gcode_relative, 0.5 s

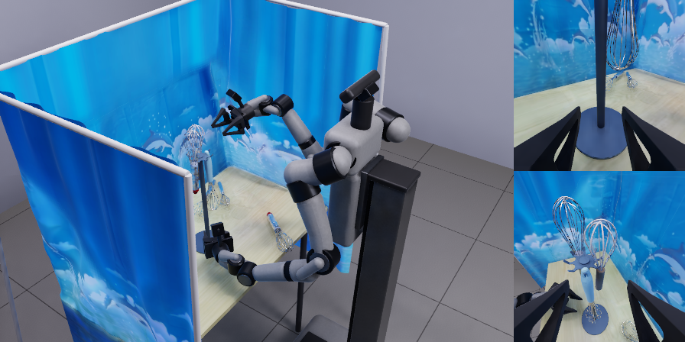R 482 57 447, 29 92 -25, 95 -31 -5, 71. L 413 206 111, 83 -55 -1, -55 -83 3, 50. Camera -577 1290 1378, 49 -67 -56, -81 -59 0

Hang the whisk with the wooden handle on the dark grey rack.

T1 G91 G1 X0.1 Y-0.2 Z0.0 A0.0 B0.0 C0.0 S72.0
T2 G91 G1 X-0.1 Y0.6 Z0.3 A0.0 B0.0 C0.0 S50.3
